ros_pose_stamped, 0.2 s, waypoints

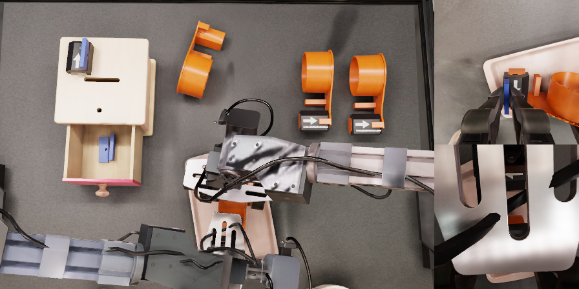R 28 -36 74, -18 -5 -98, 15 99 -8, 48. L -70 -18 58, 0 -11 -99, 100 -9 0, 6. Camera 0 3 833, 16 -2 -99, 0 -100 2
right_pose: {position: {x: 0.0278, y: -0.0356, z: 0.0743}, orientation: {x: -0.078, y: -0.992, z: 0.033, w: 0.090}}
right_gripper: {position: 0.0476}
left_pose: {position: {x: -0.0699, y: -0.0180, z: 0.0584}, orientation: {x: 0.736, y: 0.675, z: -0.038, w: 0.037}}
left_gripper: {position: 0.0059}

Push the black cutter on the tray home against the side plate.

right_pose: {position: {x: 0.0289, y: -0.0308, z: 0.0742}, orientation: {x: -0.101, y: -0.990, z: 0.031, w: 0.091}}
right_gripper: {position: 0.0038}
left_pose: {position: {x: -0.0680, y: -0.0304, z: 0.0603}, orientation: {x: 0.735, y: 0.675, z: -0.047, w: 0.046}}
left_gripper: {position: 0.0000}
